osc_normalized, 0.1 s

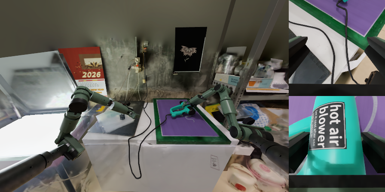R 896 -418 98, 54 33 -77, 15 -94 -30, 67. L 612 59 210, 45 -63 -63, -82 -58 0, 74. Base. Camera 92 0 555, 92 0 -39, 0 -100 0

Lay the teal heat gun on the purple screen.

[0.000, 0.002, -0.009, 0.000, 0.000, 0.000, 0.29, 0.000, 0.000, 0.000, 0.000, 0.000, 0.000, -1.00, 0.000, 0.000, 0.000]
